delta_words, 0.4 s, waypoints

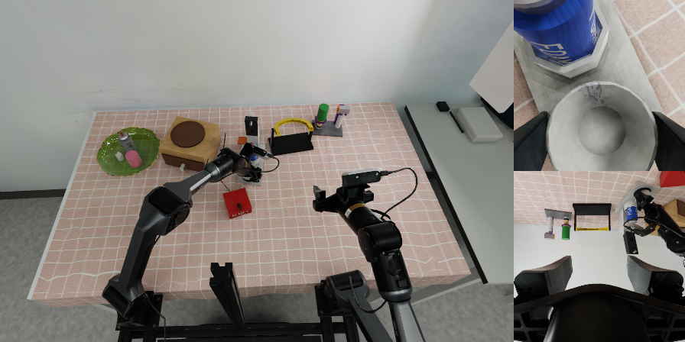R 194 640 374, -17 55 82, -98 -1 -20, 71. L -29 913 604, 22 90 39, 87 1 -50, 70. Camera 950, 0 83 55, 100 0 0

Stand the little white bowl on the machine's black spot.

R left 52 up 22 away 70 tipnear 4 ccw 14 tipright 2 close 41 L right 8 up 1 away 4 tipaway 1 tipright 1 close 10
